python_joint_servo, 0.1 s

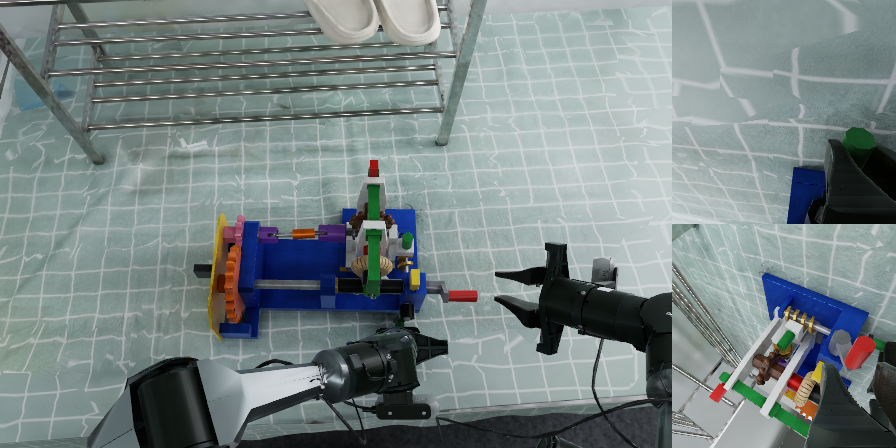R joints -27 64 -33 55 65 32, 236 -244 153, 46 57 -68, -86 9 -51, 28. L joints -70 114 -79 24 43 92, 196 -104 27, 34 -17 -93, 7 99 -15, 15. Camera -8 -1 899, 43 -1 -90, -5 -100 -1
right.servo_j([-0.470, 1.123, -0.579, 0.955, 1.129, 0.556])
right.gripper.move(0.028)
left.servo_j([-1.216, 1.993, -1.373, 0.418, 0.756, 1.598])
left.gripper.move(0.015)

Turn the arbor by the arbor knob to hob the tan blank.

right.gripper.move(0.029)
left.servo_j([-1.200, 1.939, -1.333, 0.412, 0.757, 1.611])
left.gripper.move(0.000)
